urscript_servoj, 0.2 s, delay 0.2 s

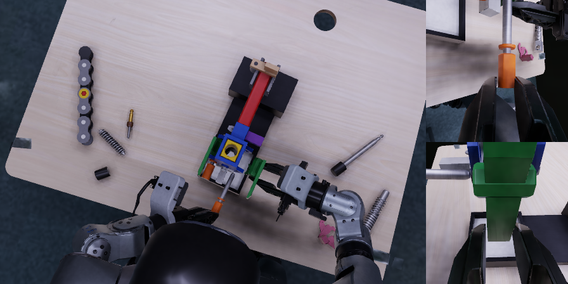R joints -40 -26 48 57 32 -42 61, 241 -32 111, 10 94 -33, 99 -11 -2, 20. L joints 20 9 2 -46 -62 69 10, 139 25 146, 47 -64 -60, -9 -72 69, 13. Camera 112 11 1082, 16 5 -99, 32 -95 0
servoj([-0.7055, -0.4518, 0.8431, 0.9889, 0.5553, -0.7265, 1.0629]) # right
rq_move(193) # right
servoj([0.3412, 0.1542, 0.0327, -0.7972, -1.0847, 1.2088, 0.1752]) # left
rq_move(214) # left

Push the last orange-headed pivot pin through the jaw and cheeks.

rq_move(255) # right
servoj([0.3048, 0.1416, 0.1005, -0.8255, -1.3601, 1.2987, 0.3774]) # left
rq_move(255) # left
